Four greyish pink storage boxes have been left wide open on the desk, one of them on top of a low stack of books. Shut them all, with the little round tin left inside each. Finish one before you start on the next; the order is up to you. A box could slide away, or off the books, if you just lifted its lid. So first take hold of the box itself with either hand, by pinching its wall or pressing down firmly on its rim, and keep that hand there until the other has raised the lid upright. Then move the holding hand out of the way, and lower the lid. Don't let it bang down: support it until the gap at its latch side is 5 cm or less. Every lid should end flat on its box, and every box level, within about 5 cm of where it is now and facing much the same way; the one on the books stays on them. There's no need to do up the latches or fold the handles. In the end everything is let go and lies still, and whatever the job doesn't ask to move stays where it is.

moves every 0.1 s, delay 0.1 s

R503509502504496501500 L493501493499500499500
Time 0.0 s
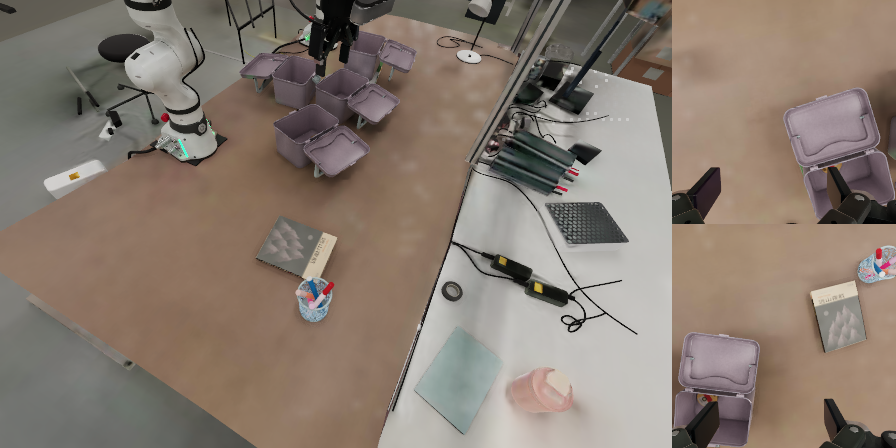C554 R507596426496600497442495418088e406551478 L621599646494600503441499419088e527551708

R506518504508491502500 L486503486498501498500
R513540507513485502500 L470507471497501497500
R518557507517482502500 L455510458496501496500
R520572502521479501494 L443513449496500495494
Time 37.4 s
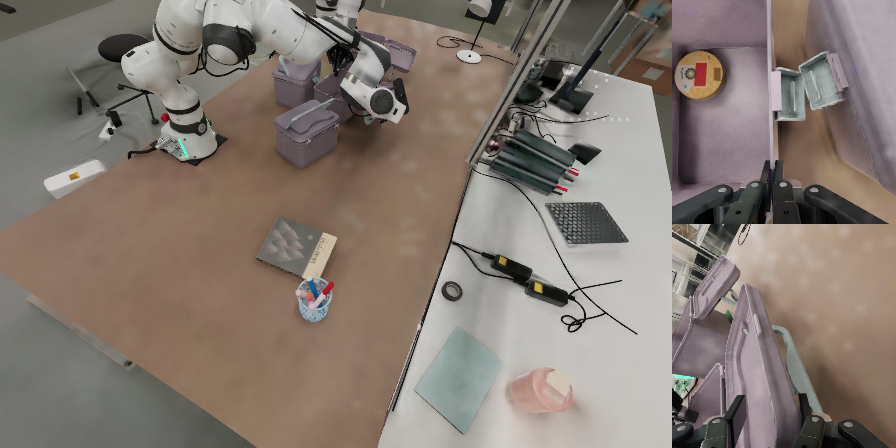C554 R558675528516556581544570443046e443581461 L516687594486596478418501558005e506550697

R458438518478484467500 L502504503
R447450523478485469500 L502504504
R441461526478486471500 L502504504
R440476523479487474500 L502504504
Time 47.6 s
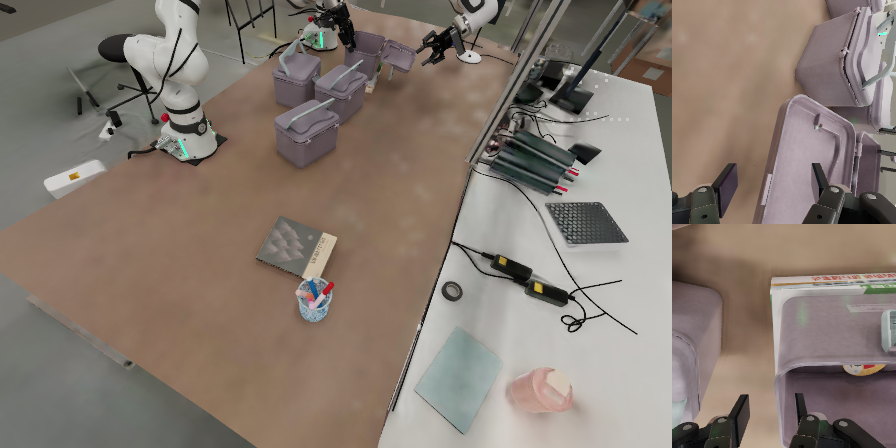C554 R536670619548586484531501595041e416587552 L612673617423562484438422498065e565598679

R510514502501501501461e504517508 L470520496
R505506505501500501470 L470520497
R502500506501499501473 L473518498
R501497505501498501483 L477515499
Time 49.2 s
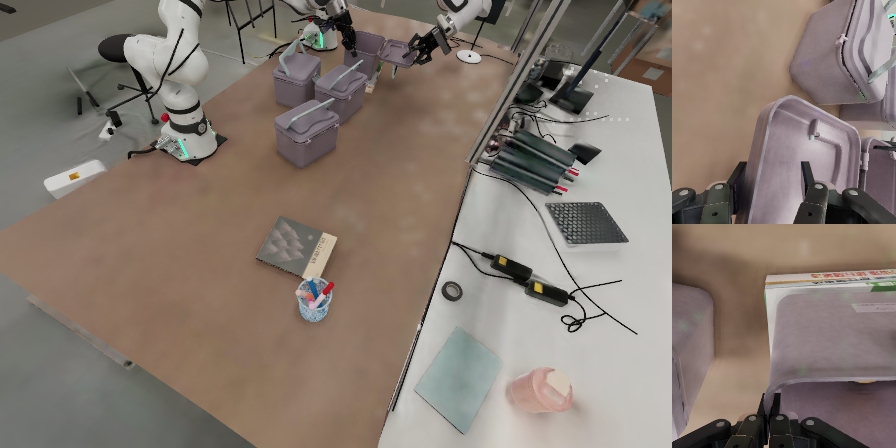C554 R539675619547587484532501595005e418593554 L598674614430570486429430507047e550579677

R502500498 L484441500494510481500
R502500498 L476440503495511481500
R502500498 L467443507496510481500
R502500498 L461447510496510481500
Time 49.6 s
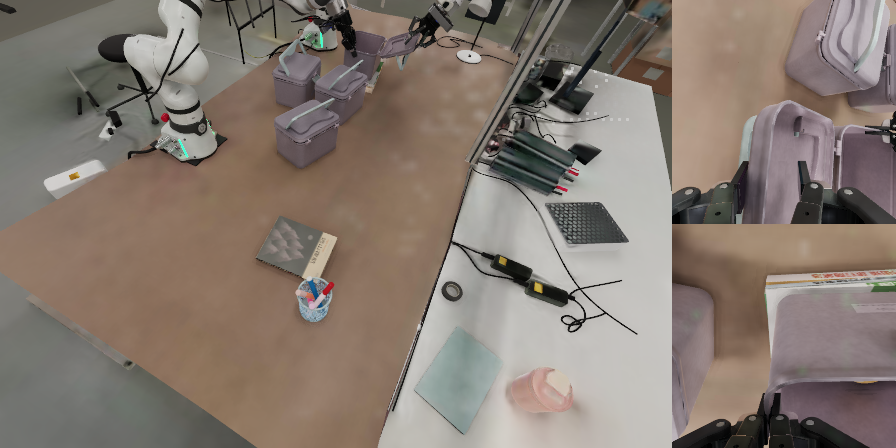C554 R539675619547587484532501595005e418593554 L596659614443581490419445518043e540567682

R502500498 L456455513497508482500
R502500498 L453461516499506482500
L452469517500503483500
L452475516500502484500
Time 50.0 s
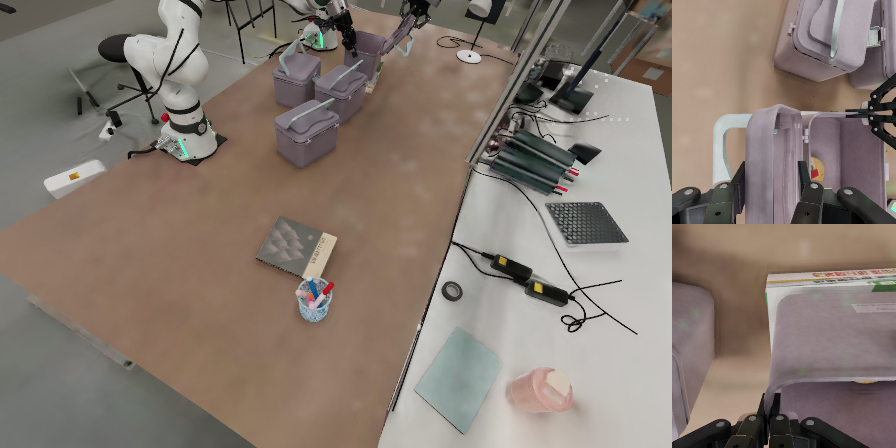C554 R539675619547587483532501595005e418593554 L586645616459591494412463530043e525554696

L455481514500500486500
L460485513501499487500
L468489511501497488500
L474491508501497490500
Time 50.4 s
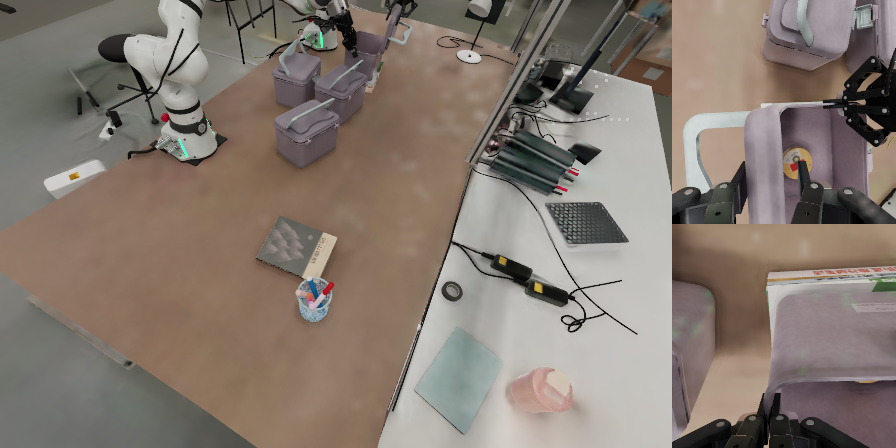C554 R540675618547587483532501595005e418593554 L572638622475597497410477536043e514547714

L483492505500496492500
L490493502500495494500
L497494499500495496500
L502494497500495497500
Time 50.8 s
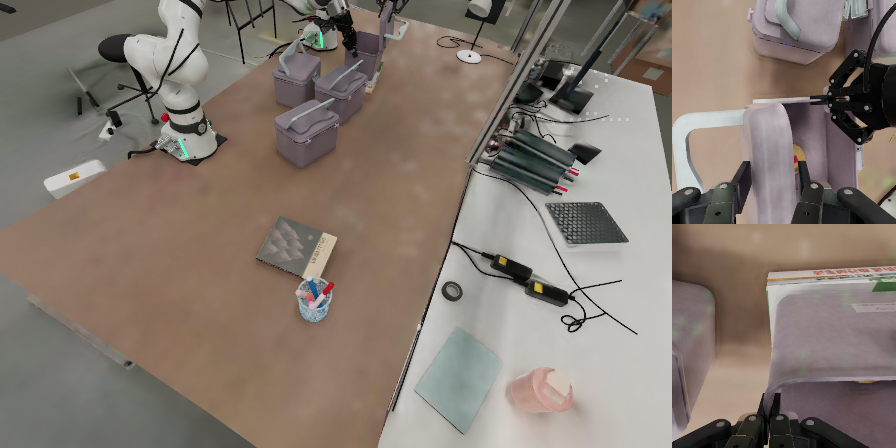C554 R540675618547587483532501595005e418593554 L565637624481598498409483537043e510546723

L505494495500495498500
L505494494500495498500
L506494494500495498500
L506494494500495498500
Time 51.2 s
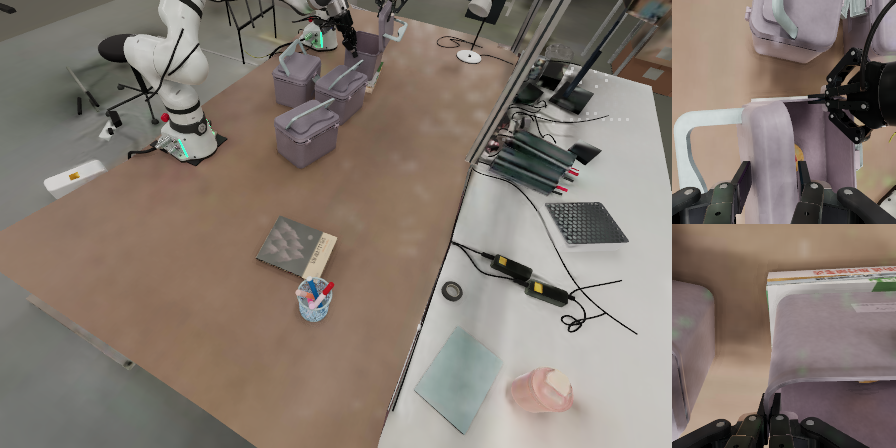C554 R540675618547587483532501595005e418593554 L564637625482598498409484537043e510546724

L505494495500495498500
L504495495500497499500
L503495496
L503497498
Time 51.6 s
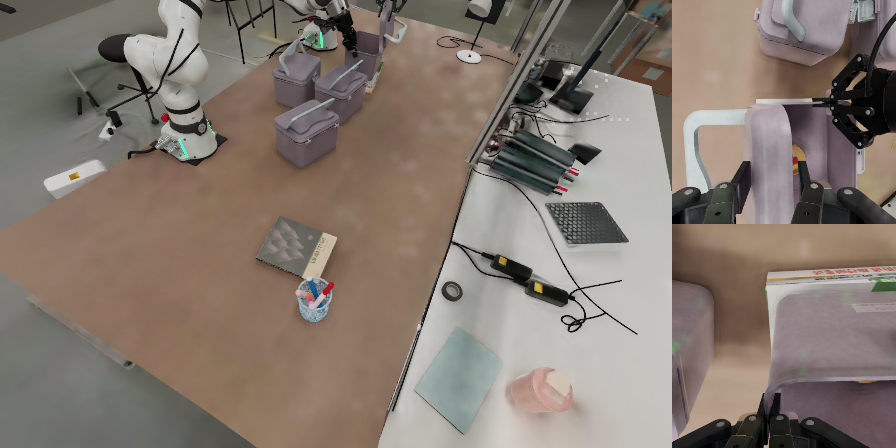C554 R540675618547587484532501595005e418593554 L565637624483599497407485534043e510546724

L503498499
hold
hold
hold
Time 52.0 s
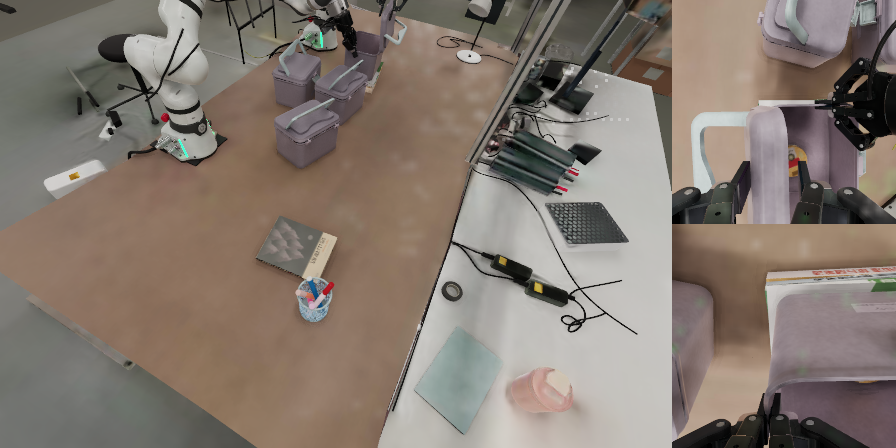C554 R540675618547587484532501595005e418593554 L565636623484599496407486533043e510546724

hold
hold
hold
hold
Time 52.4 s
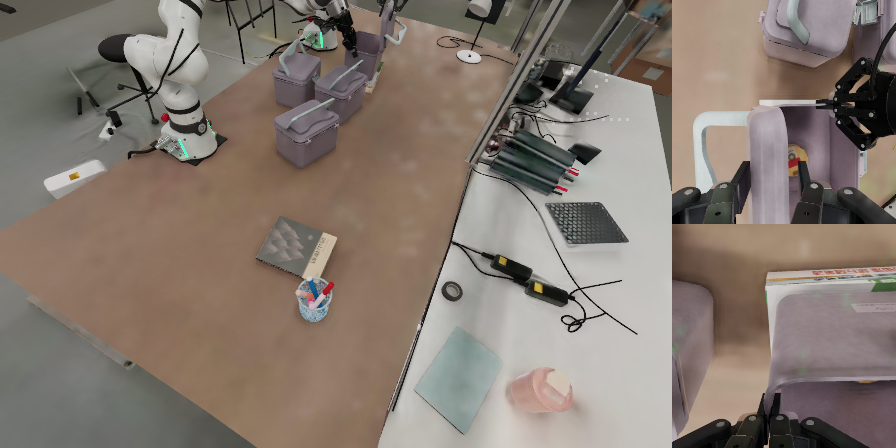C554 R540675619547587484531501595005e418593554 L566636623484599496407486533043e510546724

hold
hold
hold
hold
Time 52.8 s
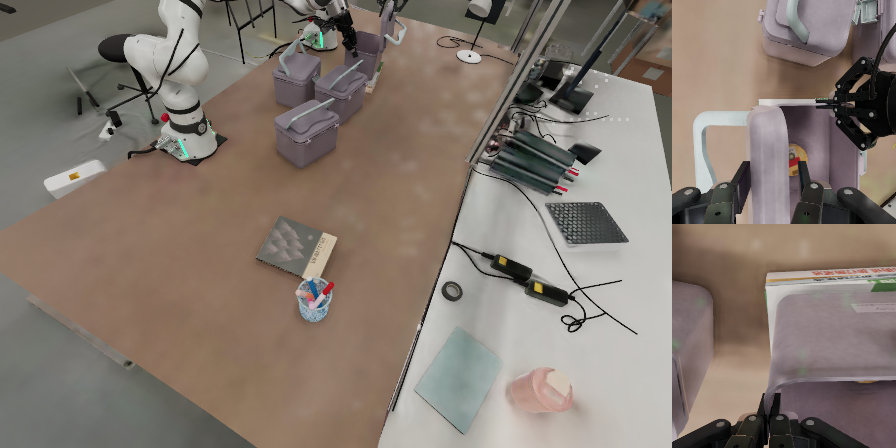C554 R540675619547587484532501595005e418593554 L566636623484599497407486533043e510546723

hold
hold
R499499499500500500540 L499500500
R499498500500500500540
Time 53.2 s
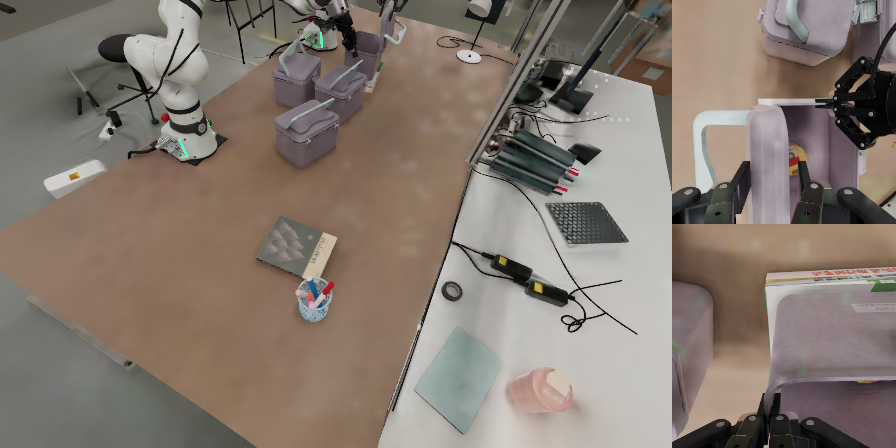C554 R539675619547587484532501595006e418592554 L566636624484599497407485533043e510546723

R498497500500500500539 L498501499500500499500
R498497500500500500529 L498501499
R492491499500500500519 L497502500500500498500
R487485499500500500510 L496504501500500496500
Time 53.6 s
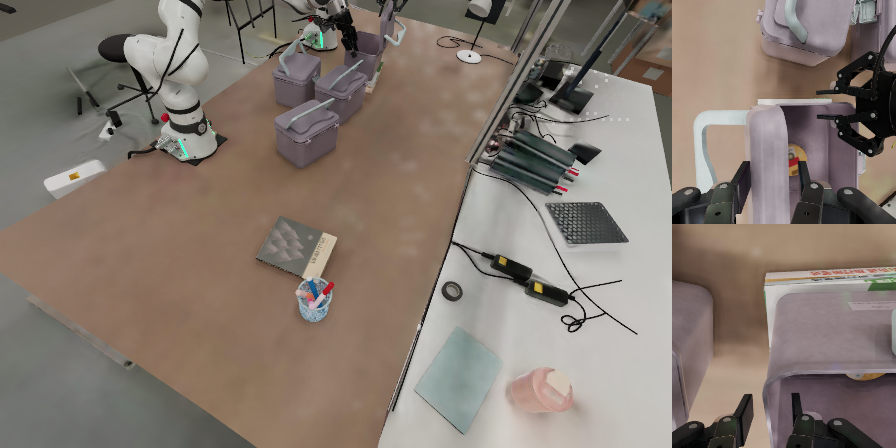C554 R539674619548587484531500595041e418591554 L565636623484599497407485533043e510546723

R470473493 L494506502501500494500
R455463486 L492508503501499493500
R442457474501501502506 L486512505501498489509
R434456463502501504506 L481515506500497485509
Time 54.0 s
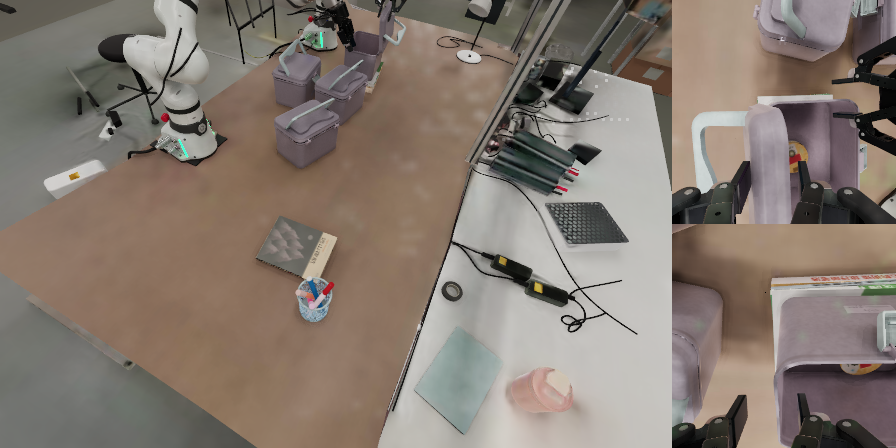C554 R533666619548586485530500595047e413584551 L564637623487599500407488535044e509546724

R432460452505500506512 L474518510500495481514
R432464444507500507508 L468520513500494479507
R432470440509500508515e465433416 L466524516499491477515
R431474439510499509509e476439401 L466528517498490475509
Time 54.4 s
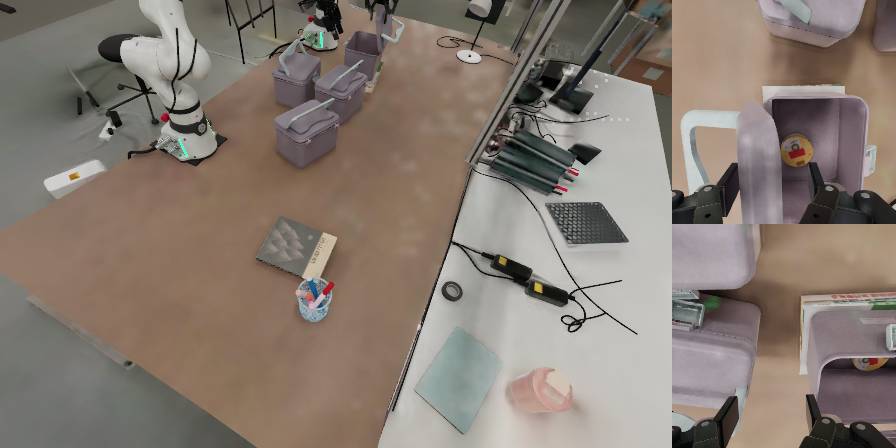C554 R518653610547587486530499595061e401567541 L559641624502600505406500533060e506546727

R430481441511499510516 L470532517497488475517
R429486445511498510509 L475535516496487475510
R434492452511498510514 L480535515494486476513
R439495458511499511507 L484535513493486477505
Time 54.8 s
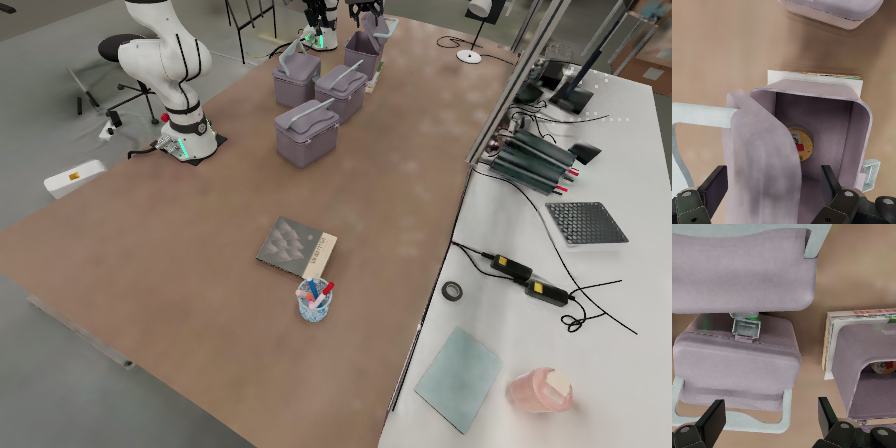C554 R500643593542590494529493595080e396551511 L549650629529595510406526522079e500546732

R453498469509499510508 L485531510492487480500
R466499479507500508500 L486527507492488483500
R481501487504501505500 L485522503492491489500
R491503492501502502500 L484519499493494493500
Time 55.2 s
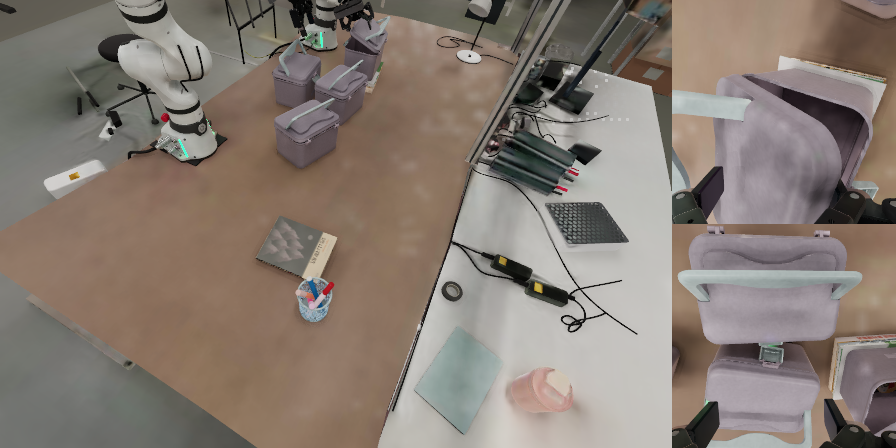C554 R486640584535594504527486595088e400549485 L544658632547587513412546510084e496546731

R498505494499503501500 L481514496494496496500
R502506495498503501500 L479510494495498498500
R504505495498503501500 L474507493495499499500
R506505495498503500500 L470504492496499500500
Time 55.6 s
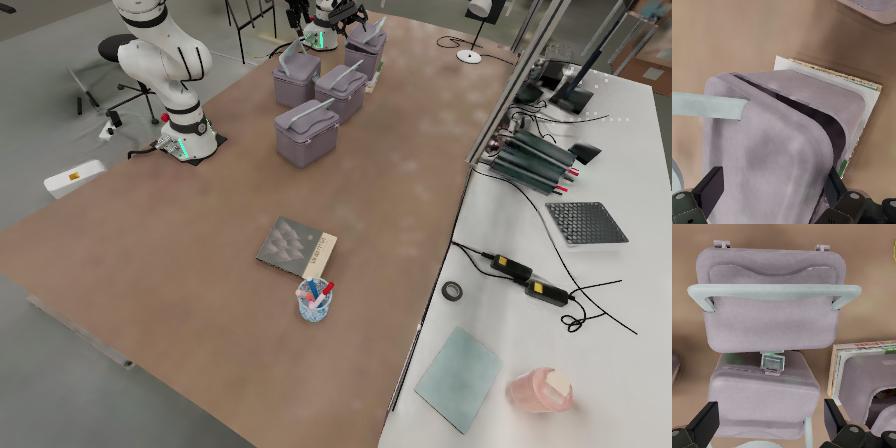C554 R483640584534594506527485595088e401549481 L539660632551585512414550505084e495546729

R506504496498503500500 L470487493496499500500
R506504497498503500500 L472471494497499501500
R505502498 L481449497497499502500
R504500500e503500503 L489432500497499504500
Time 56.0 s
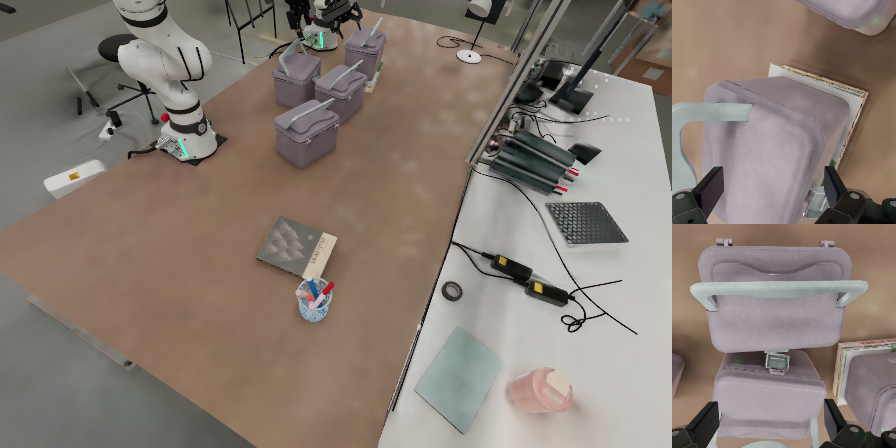C554 R484641582534594504529486595088e401549481 L533656630552585511415552504084e494546730

R503498502 L495431503497500505500
R501497503 L499436505497500506500
R500498503 L497455505498501507500
R499499502 L495473504498501507500
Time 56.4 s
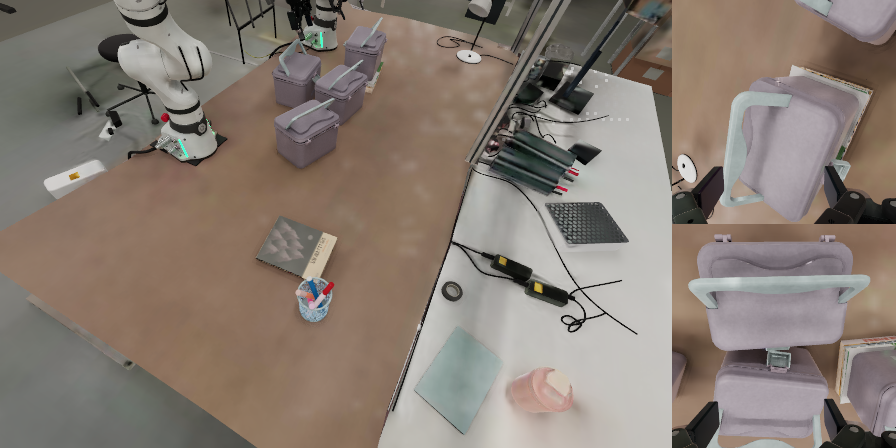C554 R485642582534594503530487594088e402549482 L534636629551585510414551502084e492547738

L492489503499501506500
L492498502500501505500
L491502501500501505500
L491503501499501504500
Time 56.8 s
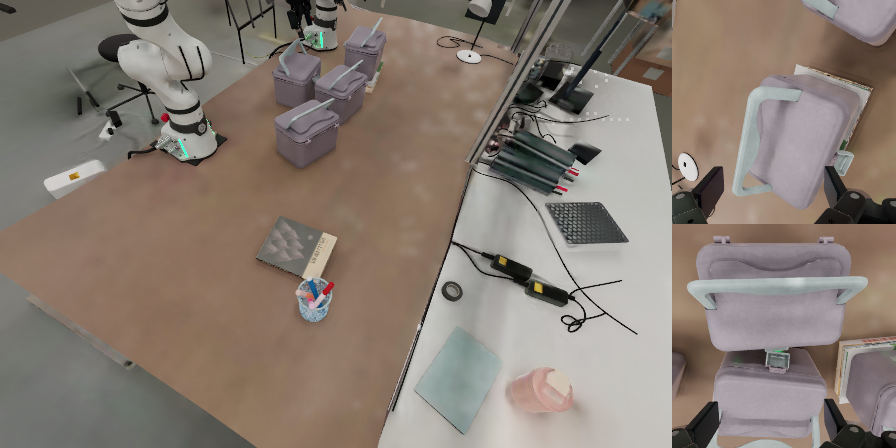C554 R485641583534594502530487595088e402549483 L534631630549587510413549502084e492548741

L492502500499501504500
L492502500499501504500
L493502500499501503500
L496501500
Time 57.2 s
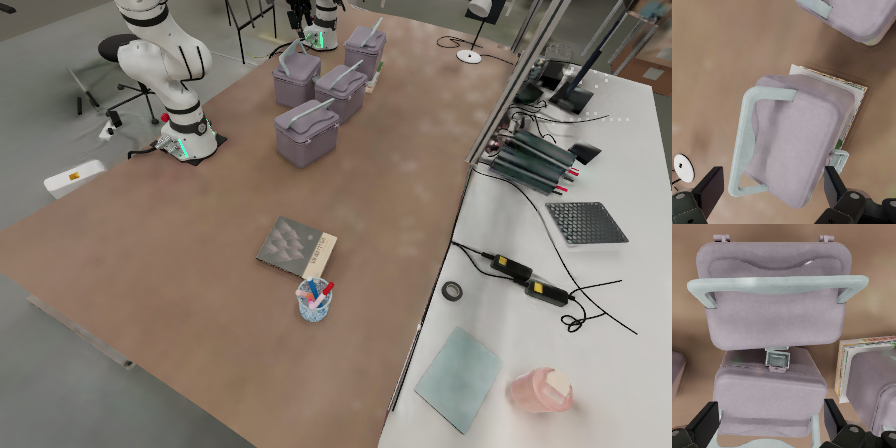C554 R485641583534594502530487595088e402549483 L533631630547588510412547502084e492548741

L498500500
hold
hold
hold
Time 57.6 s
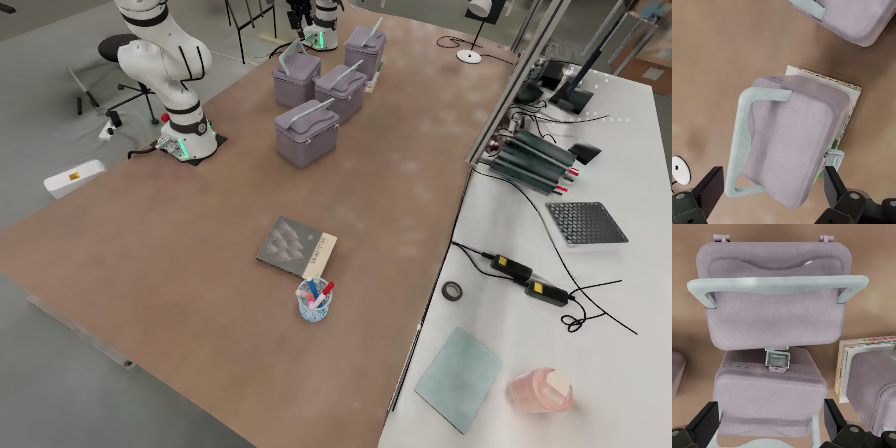C554 R485641583534594502530487595088e402549483 L532631630546588509411546502084e492548742

hold
hold
hold
hold
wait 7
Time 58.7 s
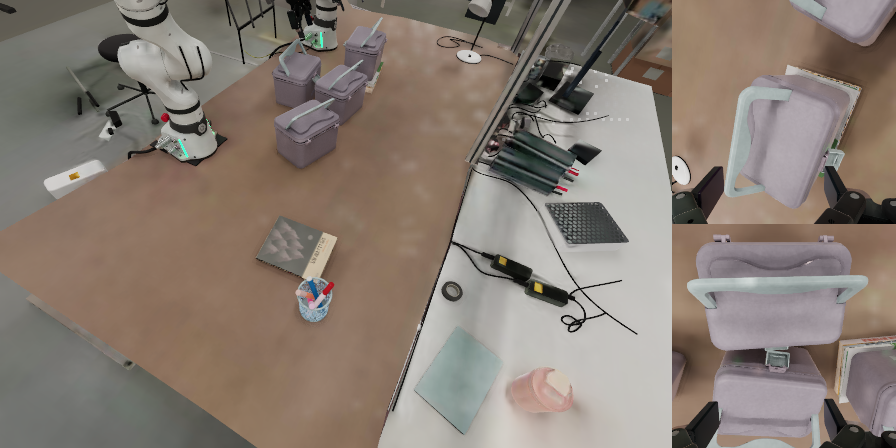C554 R485641583534594502530487595088e402549482 L532631630546588509411546502084e492548742

hold
hold
hold
hold
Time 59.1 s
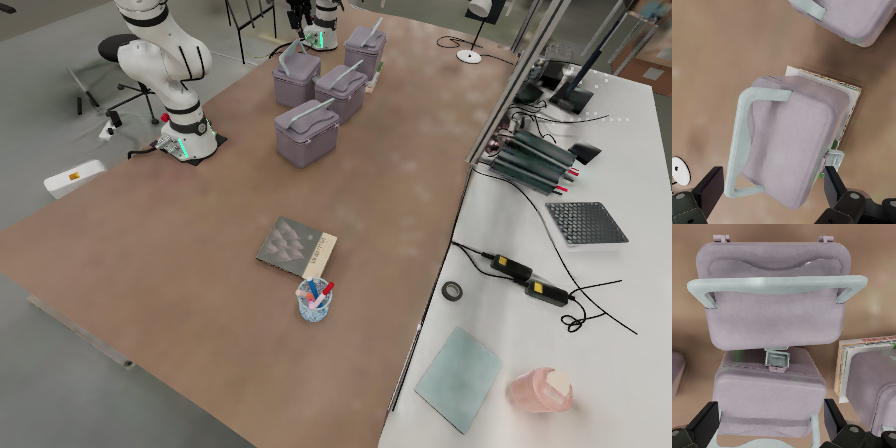C554 R485641583534594503530487595088e402549482 L532631630546588509411546502084e492548742

done
